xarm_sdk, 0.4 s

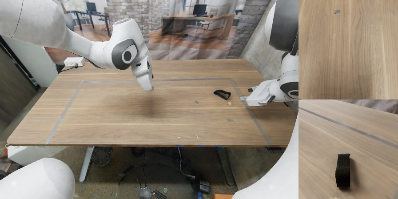R 532 -497 92, 57 51 -64, 67 -75 -1, 75. L 519 1 196, 1 -32 -95, -100 -1 0, 76. Camera 2 -8 621, 69 3 -73, 1 -100 -4
right.set_servo_cartesian([531.6, -497.2, 92.2, -179.4, -50.2, 41.3])
right.set_gripper_position(817)
left.set_servo_cartesian([519.2, 0.8, 195.7, -179.9, -18.9, -89.3])
left.set_gripper_position(829)

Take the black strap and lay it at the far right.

right.set_servo_cartesian([533.2, -499.6, 89.0, -179.7, -49.6, 41.4])
right.set_gripper_position(847)
left.set_servo_cartesian([519.1, 2.0, 195.8, -179.7, -18.7, -89.5])
left.set_gripper_position(849)
